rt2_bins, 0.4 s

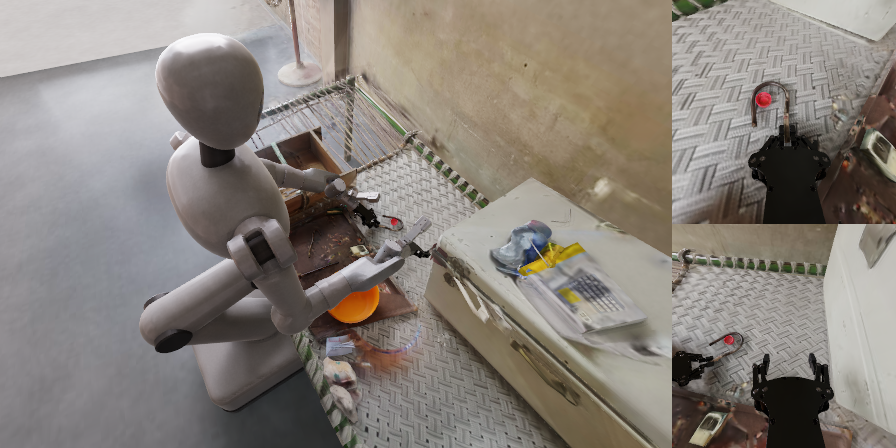R 563 -230 150, 80 12 -58, 14 -99 0, 69. L 554 11 25, 49 -62 -61, -79 -61 0, 11. Camera -70 -630 1181, 32 51 -80, 85 -53 1

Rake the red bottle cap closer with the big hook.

0 128 128 128 128 128 128 0 112 114 127 129 128 104 255
